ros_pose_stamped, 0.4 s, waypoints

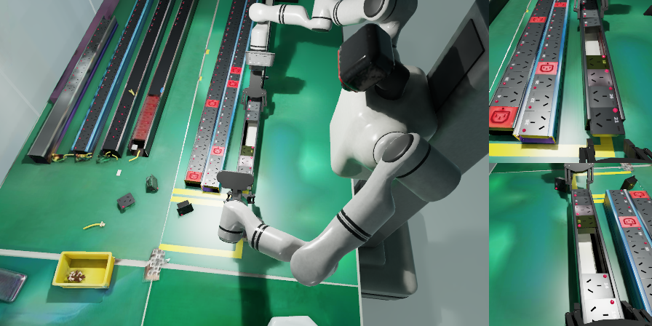R 322 -262 70, 1 57 -82, 100 -1 0, 61. L 325 97 52, 0 -62 -79, -100 1 -1, 47. Camera 262 546 1014, 6 -51 -86, -99 -11 0
right_pose: {position: {x: 0.3221, y: -0.2622, z: 0.0703}, orientation: {x: -0.678, y: -0.670, z: -0.213, w: 0.212}}
right_gripper: {position: 0.0610}
left_pose: {position: {x: 0.3246, y: 0.0967, z: 0.0516}, orientation: {x: 0.664, y: -0.673, z: 0.233, w: 0.227}}
left_gripper: {position: 0.0467}

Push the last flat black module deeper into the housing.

right_pose: {position: {x: 0.3220, y: -0.2621, z: 0.0704}, orientation: {x: -0.679, y: -0.670, z: -0.213, w: 0.212}}
right_gripper: {position: 0.0205}
left_pose: {position: {x: 0.3255, y: 0.0976, z: 0.0524}, orientation: {x: 0.663, y: -0.673, z: 0.235, w: 0.229}}
left_gripper: {position: 0.0111}
